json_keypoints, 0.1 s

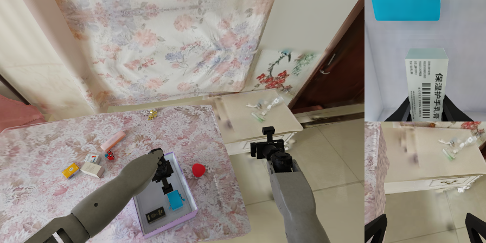R 587 -295 196, 77 -9 -64, 2 -99 16, 89. L 470 175 64, 0 -1 -100, -42 91 -1, 30. Base. Camera 158 61 936, 60 2 -80, 2 -100 -2
{"right": {"points": [495.4, -284.9, 272.7, 586.3, -241.5, 187.7, 588.6, -349.3, 205.3]}, "left": {"points": [470.1, 176.2, 183.5, 460.1, 198.0, 63.4, 480.8, 152.6, 63.7]}, "base": [0.0, 0.0, 0.000]}

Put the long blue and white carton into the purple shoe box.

{"right": {"points": [495.3, -284.9, 272.7, 586.3, -241.6, 187.6, 588.5, -349.3, 205.2]}, "left": {"points": [473.0, 176.5, 169.8, 465.9, 193.0, 49.6, 481.9, 158.1, 50.0]}, "base": [-0.1, 0.3, 0.000]}
